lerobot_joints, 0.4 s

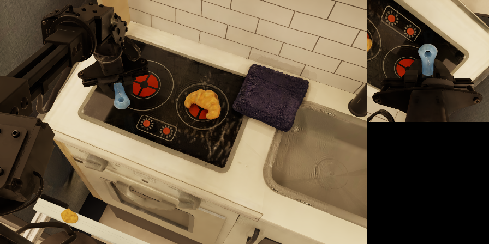R joints 14 3 28 2 56 -24, 268 67 65, 4 1 -100, -60 80 -1, 18. Camera 19 -153 565, 41 18 -89, 40 -92 0
{"j1.pos": 14.1, "j2.pos": 3.1, "j3.pos": 27.9, "j4.pos": 2.1, "j5.pos": 55.9, "j6.pos": -24.0, "grip.pos": 33}

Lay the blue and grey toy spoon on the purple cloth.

{"j1.pos": 0.6, "j2.pos": 6.9, "j3.pos": 21.9, "j4.pos": 1.8, "j5.pos": 58.1, "j6.pos": -27.4, "grip.pos": 0}
